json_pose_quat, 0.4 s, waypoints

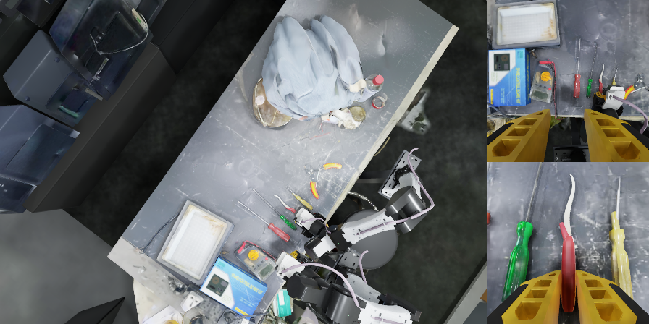R 263 126 15, 64 -5 -77, -7 -100 1, 14. L 273 267 309, 47 -2 -88, -1 -100 2, 35. Camera 528 134 1356, 3 -5 -100, -85 -53 0
{"right": {"position": [0.263, 0.126, 0.015], "rotation": [0.018, 0.940, -0.031, 0.339], "gripper": 0.014}, "left": {"position": [0.273, 0.267, 0.309], "rotation": [0.008, 0.970, -0.002, 0.244], "gripper": 0.035}}

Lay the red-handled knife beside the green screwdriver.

{"right": {"position": [0.264, 0.126, 0.018], "rotation": [0.014, 0.940, -0.034, 0.340], "gripper": 0.032}, "left": {"rotation": [0.008, 0.970, -0.002, 0.245]}}
